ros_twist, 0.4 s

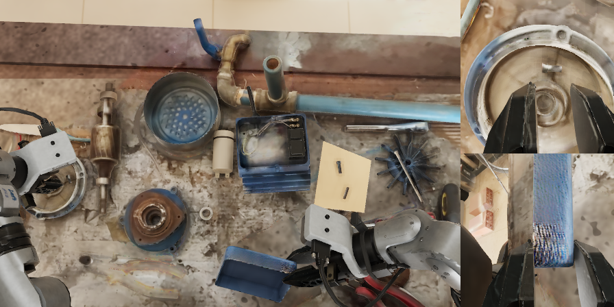R 171 -15 100, -21 82 -53, 89 -6 -45, 23. L 304 360 41, 19 -21 -96, -87 -48 -6, 20. Camera 109 7 862, 28 9 -96, 5 -100 -8

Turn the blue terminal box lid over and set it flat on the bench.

right_twist: {linear: {x: -0.014, y: 0.018, z: -0.066}, angular: {x: -0.18, y: 0.80, z: -0.09}}
right_gripper: {position: 0.016}
left_twist: {linear: {x: -0.001, y: 0.000, z: 0.001}, angular: {x: 0.00, y: -0.01, z: 0.00}}
left_gripper: {position: 0.020}
